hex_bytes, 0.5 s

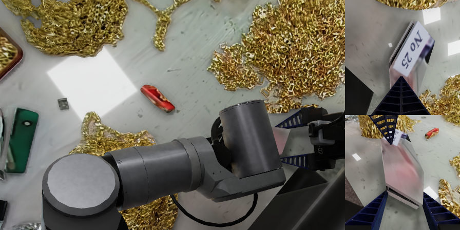R 220 962 159, -85 52 -6, -7 -1 100, 62. L 119 915 123, -2 100 7, -37 -8 93, 0. Camera 973, 0 97 22, 100 0 0

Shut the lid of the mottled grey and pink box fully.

7FF805800800800800CC28097C88A68038017FFFFF
